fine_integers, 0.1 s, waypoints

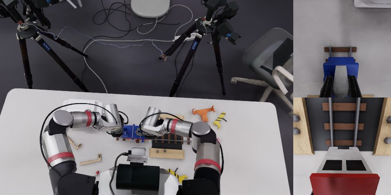R 332 -32 93, 0 0 -100, -100 1 0, 46. L 334 149 105, 0 0 -100, 100 -2 0, 22. Camera 46 -34 1358, 37 2 -93, 5 -100 -1
33153,-3163,9303,-22110,22301,-5,4604,33360,14900,10539,22385,22008,16,2203

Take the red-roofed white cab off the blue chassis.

33077,-5357,9258,-22104,22344,-33,37,33424,14875,10565,22376,22020,89,1550
